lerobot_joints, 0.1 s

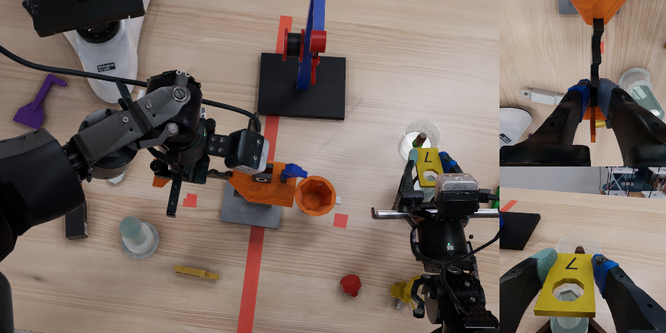R joints 17 27 -47 35 48 4 42, 373 -219 81, 97 13 -20, 13 -99 -1, 33. L joints -54 -24 76 70 -45 -44 71, 307 91 108, 0 -1 -100, -100 2 0, 6. Camera 56 -18 910, 31 4 -95, 12 -99 0
{"right_j1.pos": 16.7, "right_j2.pos": 27.1, "right_j3.pos": -47.2, "right_j4.pos": 34.6, "right_j5.pos": 47.7, "right_j6.pos": 3.7, "right_j7.pos": 41.5, "right_grip.pos": 36, "left_j1.pos": -54.2, "left_j2.pos": -24.1, "left_j3.pos": 75.6, "left_j4.pos": 70.5, "left_j5.pos": -45.3, "left_j6.pos": -44.3, "left_j7.pos": 70.8, "left_grip.pos": 6}

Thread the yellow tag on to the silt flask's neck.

{"right_j1.pos": 16.1, "right_j2.pos": 27.3, "right_j3.pos": -47.5, "right_j4.pos": 35.0, "right_j5.pos": 47.6, "right_j6.pos": 3.4, "right_j7.pos": 40.4, "right_grip.pos": 0, "left_j1.pos": -54.2, "left_j2.pos": -24.1, "left_j3.pos": 75.6, "left_j4.pos": 70.5, "left_j5.pos": -45.3, "left_j6.pos": -44.3, "left_j7.pos": 70.8, "left_grip.pos": 0}
